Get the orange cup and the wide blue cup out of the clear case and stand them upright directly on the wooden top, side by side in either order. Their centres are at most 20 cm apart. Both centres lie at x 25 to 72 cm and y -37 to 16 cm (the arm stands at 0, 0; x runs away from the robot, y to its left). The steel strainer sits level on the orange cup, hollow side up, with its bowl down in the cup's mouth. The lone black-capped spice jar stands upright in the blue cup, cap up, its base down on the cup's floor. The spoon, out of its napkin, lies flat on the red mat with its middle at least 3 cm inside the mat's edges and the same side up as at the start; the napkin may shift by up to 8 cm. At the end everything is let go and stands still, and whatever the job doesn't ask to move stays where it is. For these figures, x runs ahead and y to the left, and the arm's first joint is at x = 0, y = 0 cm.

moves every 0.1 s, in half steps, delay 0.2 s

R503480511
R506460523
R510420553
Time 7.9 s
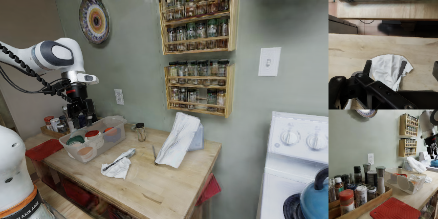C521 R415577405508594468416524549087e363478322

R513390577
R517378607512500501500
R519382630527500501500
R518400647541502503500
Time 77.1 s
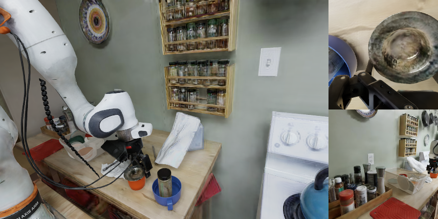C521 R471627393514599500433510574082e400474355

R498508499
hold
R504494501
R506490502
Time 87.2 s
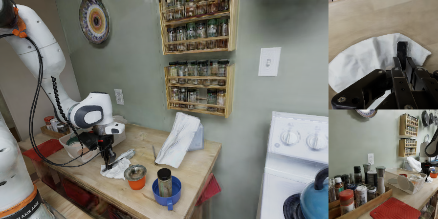C521 R427632414491599490432502574014e393474362

R535446481497498510490
R531448480500498508490
R522456490500496506490
R513462498503496505490
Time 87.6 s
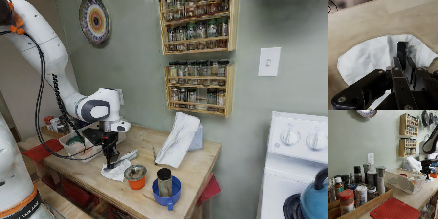C521 R431629410486598485433502574014e393474361

R508466502503496503490
R505470504
R505470506
R505470506
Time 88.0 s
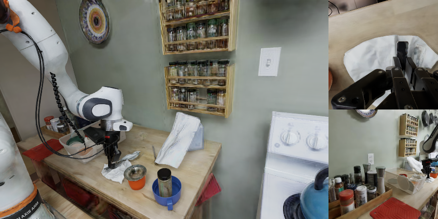C521 R433628409486598485433501574014e392474359

R505472506
R503480505
R499488504
R495498503
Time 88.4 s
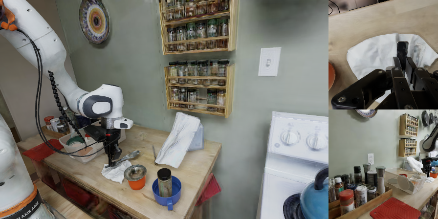C521 R434624410485598486432500573014e390473357

R495504503
R496506501
R496506501
R496506501
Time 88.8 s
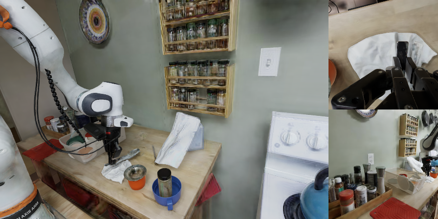C521 R434623410485598487432500573014e390473356

R496506501
R498506499
R500506500
R502504501
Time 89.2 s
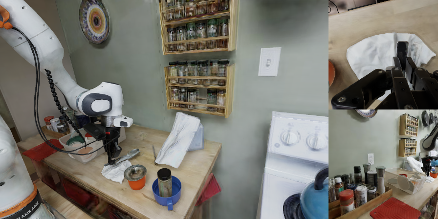C521 R433623410485598486431499573014e390473356

hold
hold
R503500503
R503500503
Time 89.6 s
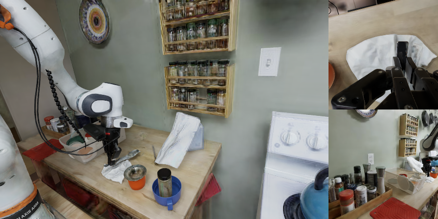C521 R433624410484598486432499573014e390473357

R503500503
R503500503
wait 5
R501476498
R503450497
R504400495
R500354494
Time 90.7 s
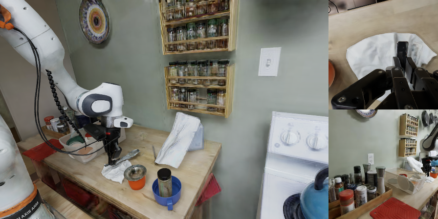C521 R434623410485598487432499573014e388473355

R495318494
R490302493
R457312506503490497490
R426332518503484497490
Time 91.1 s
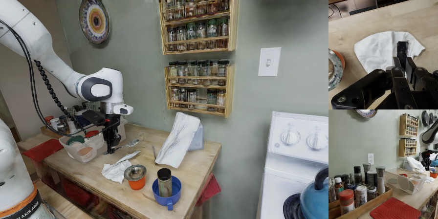C521 R435602412484598486432499573014e379473345

R384384541505472497490
R359428557505462497490
R342466565505458497490
R339486568505456497490
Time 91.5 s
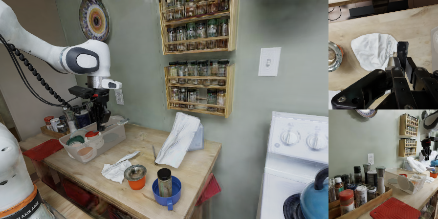C521 R422582419487598489423497564014e369475332

R341496567505456497490
R346498570506458495490
R348498573508458494490
R347498576507458496490
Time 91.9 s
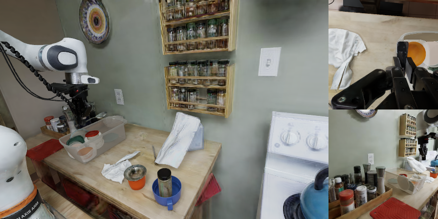C521 R396580430490599489410496543014e368476329

R342500573507458496490
R340502572505458497490
R335504567505458497490
R332504564504458499490
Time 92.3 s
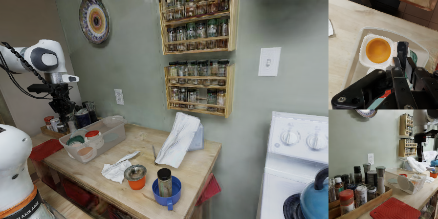C521 R372579440495600493402497520014e369475331

R329504557504458499490
R328504554504458499490
R331518551507454498490
R336532550507452496490
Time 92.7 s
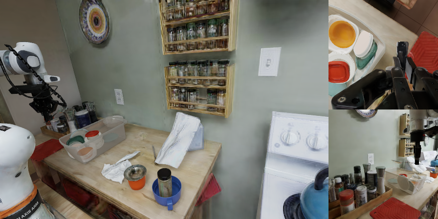C521 R345579448497600497400497497014e370474339

R360574545506460495490
R380610540503470497490
R422650532499484498490
R452674523496492501490
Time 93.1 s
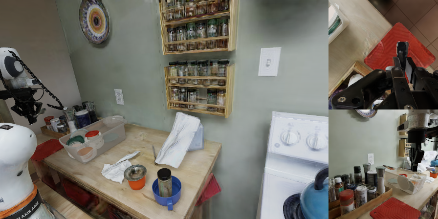C521 R323586454500600502403500475014e371474354

R475682516
R487684509
R493660504
R493634502
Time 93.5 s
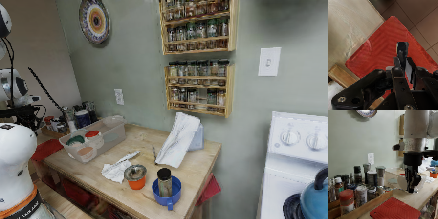C521 R318612456500600501404500472014e374478375

R493596502
R494564507
R495538511
R496526513
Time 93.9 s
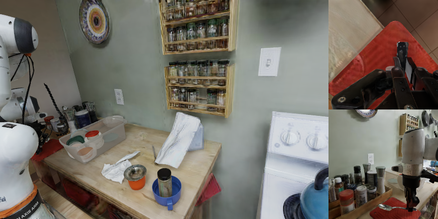C521 R317631455498600498404498472014e376485391

R499514512
R499506510
R499504510
R499504510
